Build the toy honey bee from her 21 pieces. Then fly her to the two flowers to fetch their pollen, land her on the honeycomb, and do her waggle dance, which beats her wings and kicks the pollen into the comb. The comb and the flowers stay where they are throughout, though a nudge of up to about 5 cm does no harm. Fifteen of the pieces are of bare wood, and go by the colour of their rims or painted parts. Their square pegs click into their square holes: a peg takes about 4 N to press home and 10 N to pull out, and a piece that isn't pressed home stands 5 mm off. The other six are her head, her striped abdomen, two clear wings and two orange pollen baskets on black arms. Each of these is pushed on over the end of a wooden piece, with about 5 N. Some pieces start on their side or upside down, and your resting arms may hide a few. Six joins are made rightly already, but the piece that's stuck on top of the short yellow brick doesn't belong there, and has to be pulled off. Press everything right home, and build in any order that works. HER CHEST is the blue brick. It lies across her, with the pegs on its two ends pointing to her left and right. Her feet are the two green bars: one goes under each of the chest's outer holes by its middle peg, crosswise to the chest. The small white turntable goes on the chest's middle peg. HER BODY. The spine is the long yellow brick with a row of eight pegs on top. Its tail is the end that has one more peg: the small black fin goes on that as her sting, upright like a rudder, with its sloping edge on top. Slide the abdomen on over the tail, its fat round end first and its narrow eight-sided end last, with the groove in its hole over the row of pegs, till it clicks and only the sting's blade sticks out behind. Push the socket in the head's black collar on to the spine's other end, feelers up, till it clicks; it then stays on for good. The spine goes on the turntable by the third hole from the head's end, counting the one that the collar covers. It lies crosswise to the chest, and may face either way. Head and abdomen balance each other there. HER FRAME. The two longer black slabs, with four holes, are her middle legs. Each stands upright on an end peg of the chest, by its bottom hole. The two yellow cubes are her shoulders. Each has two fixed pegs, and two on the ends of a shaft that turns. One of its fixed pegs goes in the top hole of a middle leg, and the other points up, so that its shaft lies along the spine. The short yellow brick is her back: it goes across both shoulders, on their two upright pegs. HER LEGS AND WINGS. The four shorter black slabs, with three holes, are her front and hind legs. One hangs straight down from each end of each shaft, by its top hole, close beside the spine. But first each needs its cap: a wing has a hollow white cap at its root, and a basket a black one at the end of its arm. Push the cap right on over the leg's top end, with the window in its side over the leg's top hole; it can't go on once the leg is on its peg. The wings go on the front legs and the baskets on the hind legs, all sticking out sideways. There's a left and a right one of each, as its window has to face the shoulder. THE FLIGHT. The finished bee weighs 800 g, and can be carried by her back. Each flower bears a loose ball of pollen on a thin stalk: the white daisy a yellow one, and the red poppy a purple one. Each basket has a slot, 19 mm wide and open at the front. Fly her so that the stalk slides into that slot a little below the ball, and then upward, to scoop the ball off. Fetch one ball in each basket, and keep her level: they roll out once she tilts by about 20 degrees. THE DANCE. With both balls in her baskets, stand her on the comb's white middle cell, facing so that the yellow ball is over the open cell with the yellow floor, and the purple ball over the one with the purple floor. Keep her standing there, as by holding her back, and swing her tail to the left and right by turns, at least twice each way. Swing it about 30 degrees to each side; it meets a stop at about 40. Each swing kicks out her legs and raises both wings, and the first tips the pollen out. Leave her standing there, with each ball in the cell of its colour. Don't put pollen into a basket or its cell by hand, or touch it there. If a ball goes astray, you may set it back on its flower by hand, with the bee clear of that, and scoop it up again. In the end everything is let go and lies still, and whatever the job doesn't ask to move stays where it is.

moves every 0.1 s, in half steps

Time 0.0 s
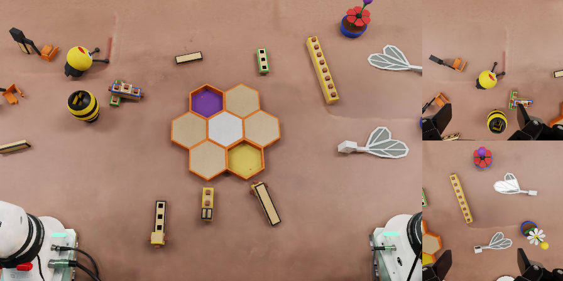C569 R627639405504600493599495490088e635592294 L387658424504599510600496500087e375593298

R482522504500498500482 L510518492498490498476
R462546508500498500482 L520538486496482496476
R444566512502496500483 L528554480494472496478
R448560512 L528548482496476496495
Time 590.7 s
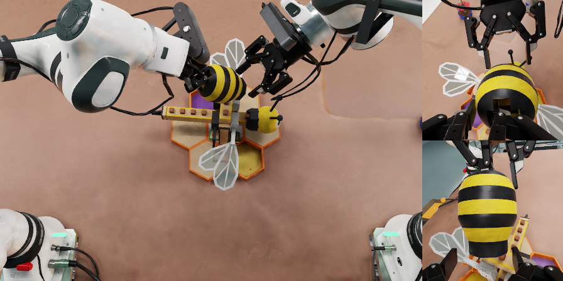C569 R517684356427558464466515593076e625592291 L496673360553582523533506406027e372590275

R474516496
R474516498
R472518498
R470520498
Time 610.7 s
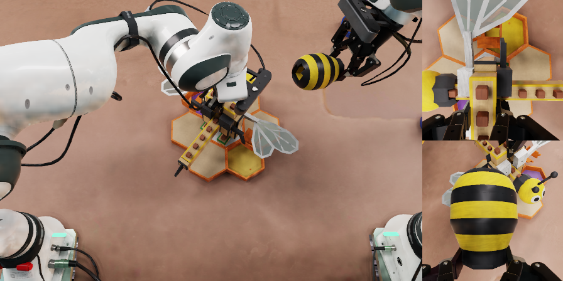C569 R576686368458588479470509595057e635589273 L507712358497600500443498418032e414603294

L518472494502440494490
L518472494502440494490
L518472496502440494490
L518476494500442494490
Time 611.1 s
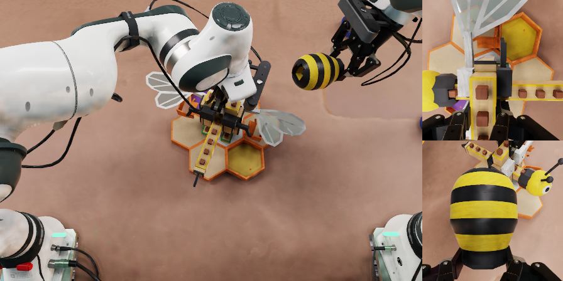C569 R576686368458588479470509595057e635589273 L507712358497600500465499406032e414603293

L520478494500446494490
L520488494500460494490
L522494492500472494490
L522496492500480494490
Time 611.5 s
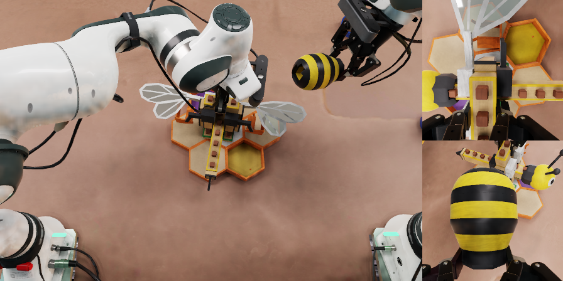C569 R576686368458588479470509595057e635589273 L506713358497600500484500401032e415603293

L524498492500486494490
L524498494500488492490
L526502494500490492490
L524506494500490492490
L526506494500492492490
L526506494500492492490
L526506494500492492490
L526506494500492492490
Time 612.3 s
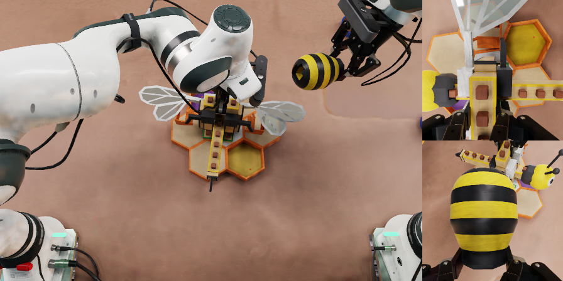C569 R576686368458588479470509595057e635589273 L506713358497600500486499401032e415604293

L526506494500492492490
L524504494500494494490
L520504496502496496490
L512504498
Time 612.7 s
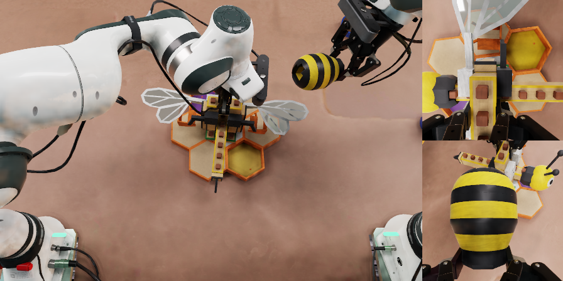C569 R576686368458588479470509595057e635589273 L508713358499600500489500401032e416604293

L508504498
L504506500
L502506500
L502506500
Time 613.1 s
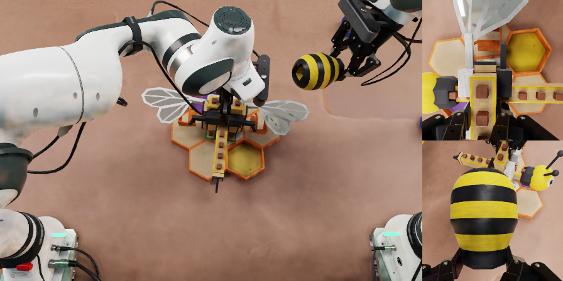C569 R576686368458588479470509595057e635589273 L509713358500600501489501401032e416604292

L502506500
R506508472494508490490 L500506500
R512516442488518482490 L500506500
R514518438488520480490 L500506500
R518526418488526472490 L500506500
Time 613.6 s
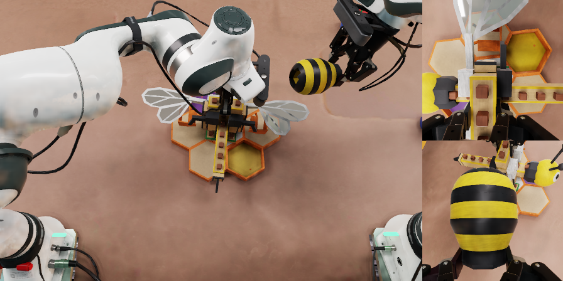C569 R574688365460588476476515596057e635589273 L509713358500600501489501401032e416604292

R520526404488530466490 L500506500
R522518416492524472490 L500506500
R520518410496528470490 L500506500
R520520406496532466490 L500506500
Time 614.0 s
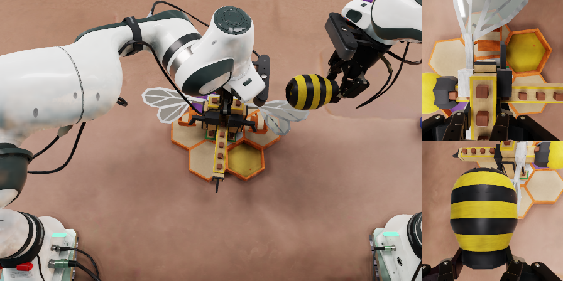C569 R573692353469591473492526596057e634589267 L509713358500600501489501401032e416604292

R522518424498526472490 L500506500
R518522418500528470490 L500506500
R514524414502532468490 L500506500
R516520428504528472490 L500506500
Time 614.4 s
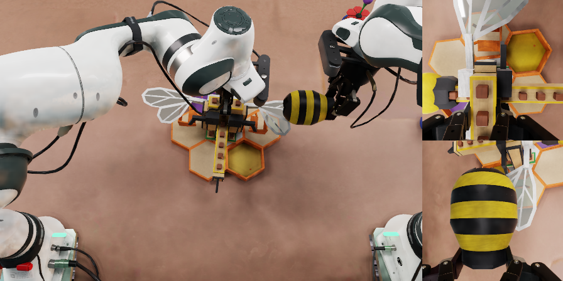C569 R571695343477593472508531595057e634590260 L509713358500600501489501401032e416604292

R512524422506530470490 L500506500
R510526420508532468490 L500506500
R512522434510528472490 L500506500
R508526430512530472490 L500506500
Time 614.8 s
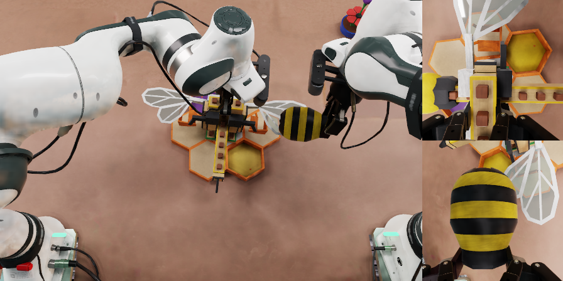C569 R569699332486595472525530592057e633591254 L509713358500600501489501401032e416604292

R504528426514534470490 L500506500
R506524440516528476490 L500506500
R498526436518530476490 L500506500
R494528434522534478490 L500506500
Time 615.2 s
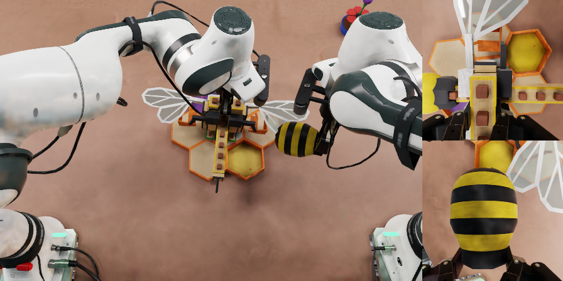C569 R566702322496597475541524588057e632593248 L509713358500600501489501401032e416604292

R496524444520532482490 L500506500
R488526438522534484490 L500506500
R484528436524538484490 L500506500
R486524446522534488490 L500506500
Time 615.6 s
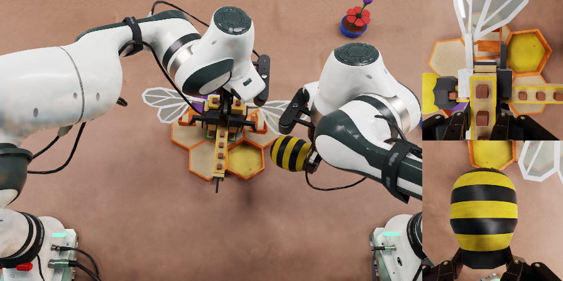C569 R562706314503598479554516583057e632595243 L509713358500600501489501401032e416604292

R482526444526534488490 L500506500
R478526444528536490490 L500506500
R480524452526534492490 L500506500
R476526450528536494490 L498506500
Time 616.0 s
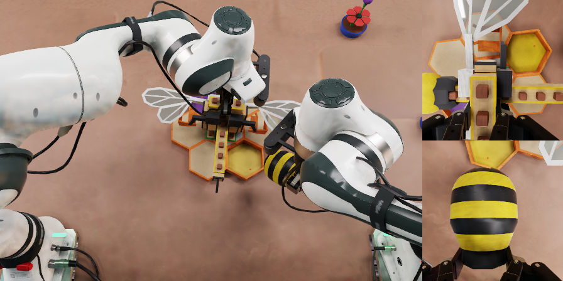C569 R556710303509599486566505575057e632597238 L509713357500600501489501401032e416604292

R472526452530538494490 L498506500
R472522458528534496490 L498506500
R466520458530534498490 L498506500
R456518458530536500490 L498506500
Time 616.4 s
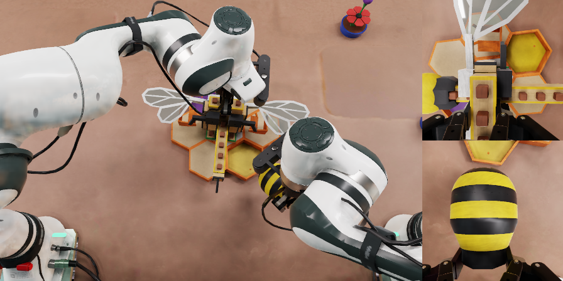C569 R550716292513599494578494562057e630599234 L509713357500600501489501401032e416604292

R456514462530536502490 L498506500
R450516464530536504490 L498506500
R446516468530536506490 L498506500
R444516476530536506490 L498506500
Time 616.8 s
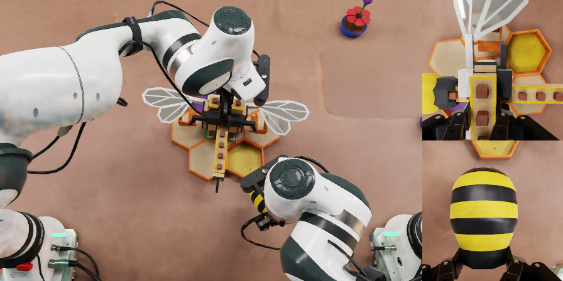C569 R541720282513599501587488548057e628601231 L509713357500600501489501401032e416604292

R440516478530536508490 L498506500
R436518478530538510490 L498506500
R434518480530536512490 L498506500
R430520482530536512490 L498506500
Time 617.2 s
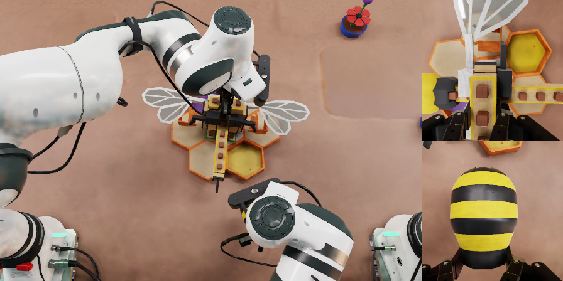C569 R532724272512599506594487532057e624604227 L509713357500600501489501401032e416604292

R428520484530536514490 L498506500
R424520486530536514490 L498506500
R444514504528526512490 L498506500
R440514506528526514490 L498506500
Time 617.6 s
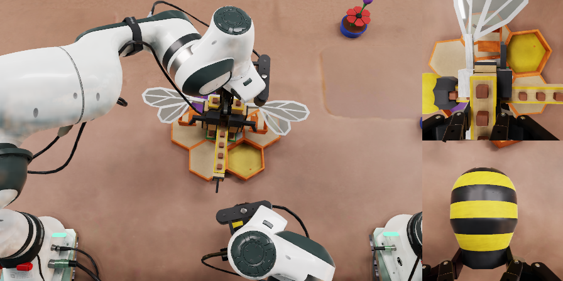C569 R522727265509599511598489518057e619609222 L509713357500600501489501401032e416604292

R434516506526528516490 L498506500
R422520500526532518490 L498506500
R436516508524524516490 L498506500
R428518512524524516490 L498506500
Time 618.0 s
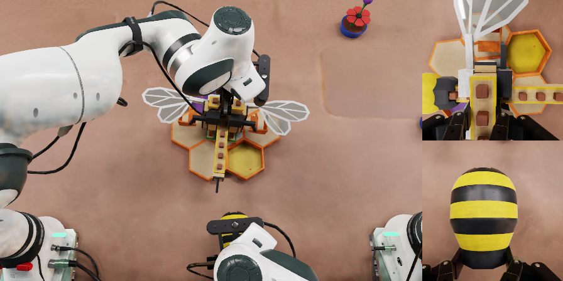C569 R513730259506599514600493506057e614615217 L509713357500600501489501401032e416604292

R422518516524524516490 L498506500
R418518516524526518490 L498506500
R434514522522520514490 L498506500
R448512544520516512490 L498506500
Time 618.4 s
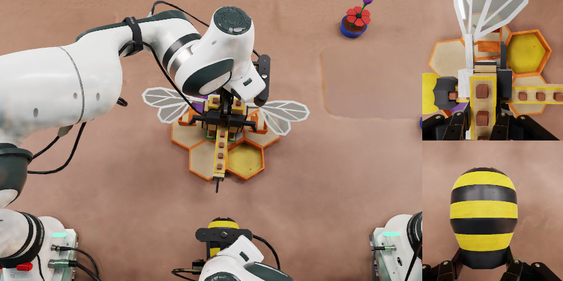C569 R504733256503598517600498497057e610621214 L509713357500600501489501401032e416604292

R460508560518514512490 L498506500
R468504564516512510490 L498506500
R476500566516510510490 L498506500
R484498560514506508490 L498506500
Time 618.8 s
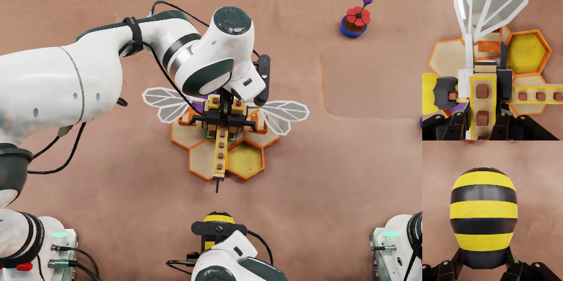C569 R501734261502598519600500493057e606623213 L509713357500600501490501401032e416604292

R488498556514504508490 L498506500
R492498554514504506490 L498506500
R494500554514502506490 L498506500
R494500554514502506490 L498506500
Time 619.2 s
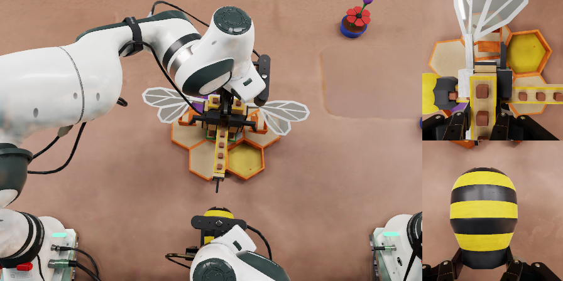C569 R500734264502598519600500491057e605623214 L509713357500600501490501401032e416604292

R496500556514500506490 L498506500
R496500552514500506490 L498506500
R496500546514500506490 L498506500
R498500542514500506490 L498506500
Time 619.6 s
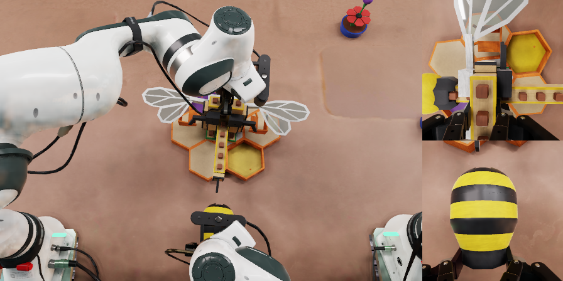C569 R500734266502598519600500490057e604623215 L509713357500600501490501401032e416604292

R498500538514500506490 L498506500
R498500538514500506490 L498508500
R498500538514500506490 L496508500
R500500536512500506490 L496508500
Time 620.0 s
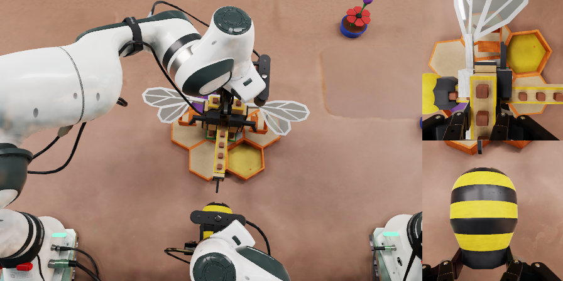C569 R499734267501598520600501490057e604624214 L509713357500600501490501401032e416604292

R504498530510500504490 L496508500
R506496520508500502490 L496508500
R506494506 L496508500
R504494496 L496508500
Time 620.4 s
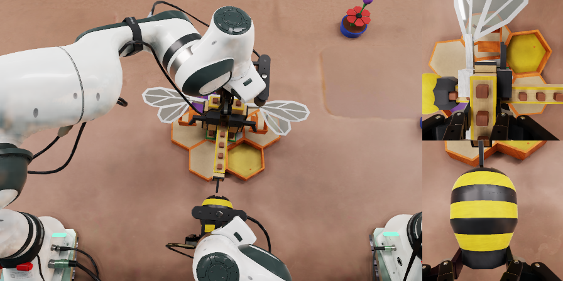C569 R499734271499597526600504491057e604627211 L509713357500600501490501401032e416604292

R504498492 L496508500
R504500494 L496508500
L496508500
L496508500
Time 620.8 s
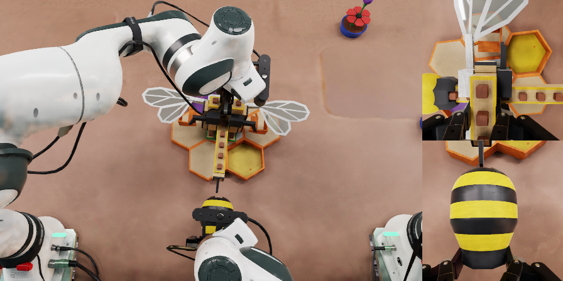C569 R500734271499597526600504491057e605627211 L509713357500600501490501401032e416604292

L496508500
L496508500
L496508500
L496508500
R494498504500500500490 L494506502498500498490
R488498510502502500490 L492506502
R486496510 L492506502
R486496514 L490504502498502494490
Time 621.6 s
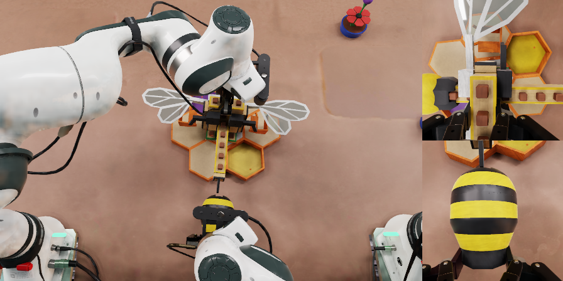C569 R500734272499597526599504490057e605627211 L509713358501600500491500400032e416604292

R484496516 L488504504498502492490
R484496518 L484504504498502492490
R482496518 L480504504498504494490
R484496516 L478504504500506496490
